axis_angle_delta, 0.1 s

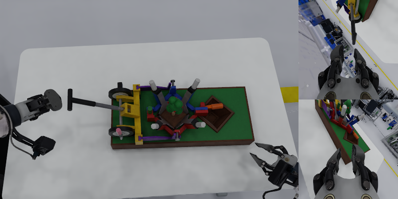R 335 -266 125, 66 73 -19, 72 -53 46, 29. L 473 309 268, 50 -69 -52, -1 59 -81, 29. Camera 139 72 1019, 39 -2 -92, -6 -100 0

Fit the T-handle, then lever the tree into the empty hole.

right position: 0.0 0.0 0.0; rotation: -0.65 -0.60 0.46 0.1; gripper: 3.0
left position: -0.5 0.6 2.9; rotation: -0.19 -0.93 -0.31 0.5; gripper: 2.9
